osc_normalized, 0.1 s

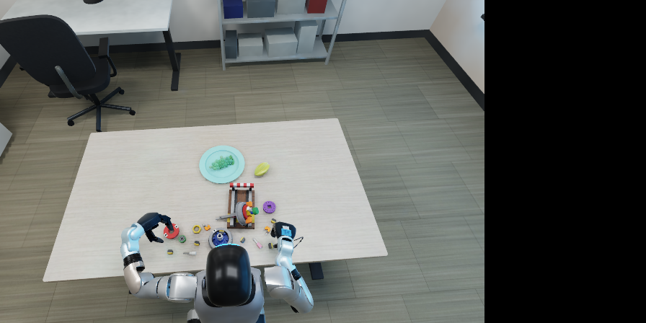R 201 -187 78, -5 59 -81, 100 -4 -9, 33, tips -55 61 113, -52 101 120, -62 49 36. L 240 262 147, -34 -47 -81, 82 -57 -1, 46, tips 4 54 125, 5 109 132, 42 42 54. Camera -154 -32 1215, 56 -3 -83, -7 -100 -1

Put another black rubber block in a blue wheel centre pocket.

[0.000, 0.011, -0.033, 0.003, 0.000, -0.005, 0.22, 0.000, 0.000, 0.000, 0.000, 0.000, 0.000, 0.000, 0.000, 0.000, 0.000, 0.000, 0.000, 0.000, 0.000, 0.000, -0.08, 0.000, 0.000, 0.000, 0.000, 0.000, 0.000, 0.000, 0.000, 0.000]
